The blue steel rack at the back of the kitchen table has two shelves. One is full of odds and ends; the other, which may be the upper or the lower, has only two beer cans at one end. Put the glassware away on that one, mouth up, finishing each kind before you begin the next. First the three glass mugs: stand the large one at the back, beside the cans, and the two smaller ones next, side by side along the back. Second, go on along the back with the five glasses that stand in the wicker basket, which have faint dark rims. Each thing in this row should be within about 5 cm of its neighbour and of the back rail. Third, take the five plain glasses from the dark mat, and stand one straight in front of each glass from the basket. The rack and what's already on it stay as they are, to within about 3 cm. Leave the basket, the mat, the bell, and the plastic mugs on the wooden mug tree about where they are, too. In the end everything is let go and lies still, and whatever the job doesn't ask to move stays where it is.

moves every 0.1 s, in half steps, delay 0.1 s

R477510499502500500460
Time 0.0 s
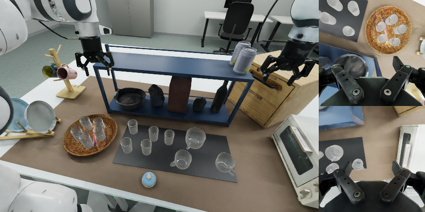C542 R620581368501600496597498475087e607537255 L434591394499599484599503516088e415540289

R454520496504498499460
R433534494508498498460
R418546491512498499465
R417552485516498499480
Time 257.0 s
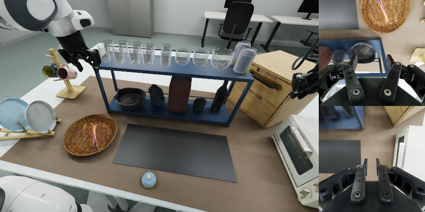C542 R623577346504597526599500485021e605539213 L432577383503597525599501484065e406543252

L501500506
hold
hold
hold
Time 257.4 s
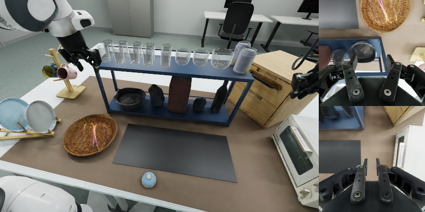C542 R623577346504597526599500485021e605539213 L432577384503597526599501484065e406543252

hold
hold
hold
hold
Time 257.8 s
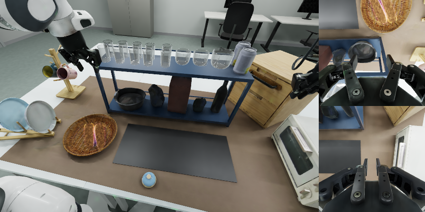C542 R623577346504597526599500485021e605539213 L432578384503597526599501484065e406543253

hold
hold
hold
hold
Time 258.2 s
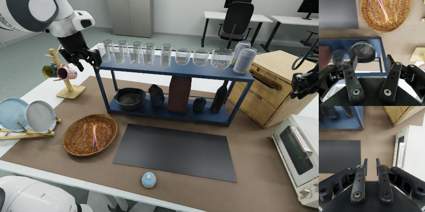C542 R623577346504597526599500485021e605539213 L432578384503597526599501484065e406543253

hold
hold
hold
hold
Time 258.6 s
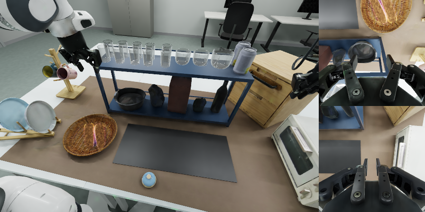C542 R623577346504597526599500485021e605539213 L432578384503597526599501484065e406543253

done
